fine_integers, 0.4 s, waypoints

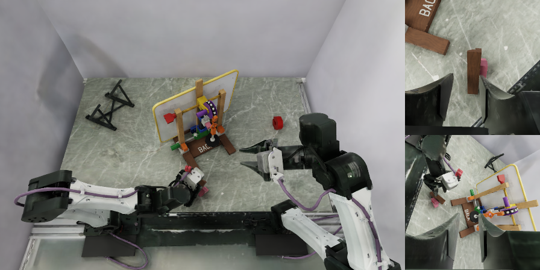R 104 -132 375, 11 93 -35, 79 13 60, 29. L 123 10 81, 63 -58 -51, -69 -73 -2, 41. Camera -180 -11 963, 51 -2 -86, -1 -100 1
10355,-13204,37508,-10932,-20092,-14690,2946,12325,965,8139,22896,-9267,13105,4149

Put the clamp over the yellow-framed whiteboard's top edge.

10366,-13132,37514,-10881,-20059,-14651,3000,12908,-919,7401,22528,-9460,12669,4162
